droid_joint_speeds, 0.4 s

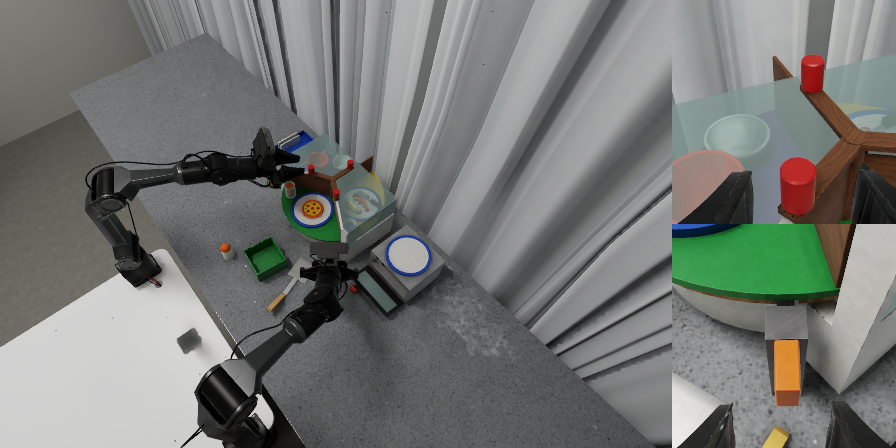R joints 5 93 -73 48 44 -64, 407 -135 119, 49 56 -66, 75 -66 0, 34. L joints -23 99 -85 -2 9 -1, 493 109 229, 88 -37 -30, -39 -92 0, 42. Camera 111 -516 1065, 34 41 -84, 77 -64 0

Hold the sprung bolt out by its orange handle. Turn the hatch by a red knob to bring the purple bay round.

[0.10, 0.19, -0.05, 0.07, -0.16, -0.06, 0.66, 0.00, 0.24, -0.16, -0.04, -0.08, 0.04, 0.57]
